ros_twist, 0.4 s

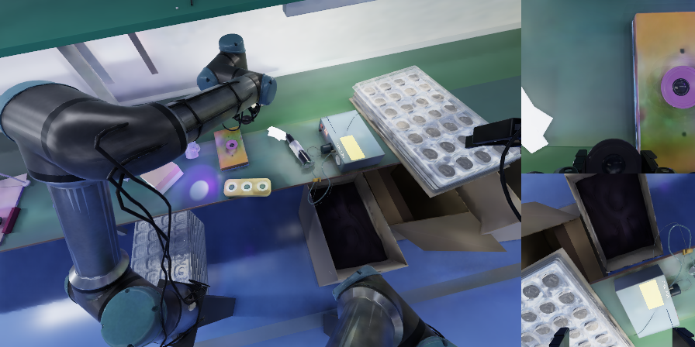R 376 -370 404, 47 3 -88, 2 100 5, 88. L 703 196 102, 0 0 -100, -34 94 0, 49. Camera 77 -6 749, 49 14 -86, 14 -99 -8

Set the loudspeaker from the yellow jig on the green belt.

right_twist: {linear: {x: 0.000, y: 0.000, z: 0.000}, angular: {x: 0.00, y: 0.00, z: 0.00}}
right_gripper: {position: 0.088}
left_twist: {linear: {x: 0.099, y: 0.016, z: -0.132}, angular: {x: 0.00, y: 0.00, z: 0.00}}
left_gripper: {position: 0.009}
